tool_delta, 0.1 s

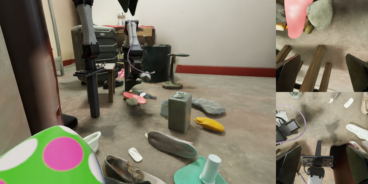R -36 -119 758, 45 88 -14, -31 1 -95, 87. L -47 317 1034, 5 97 25, -18 26 -95, 86. Camera 490, 0 34 94, 100 0 0

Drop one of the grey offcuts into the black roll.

R500500500 L507495518508495490501
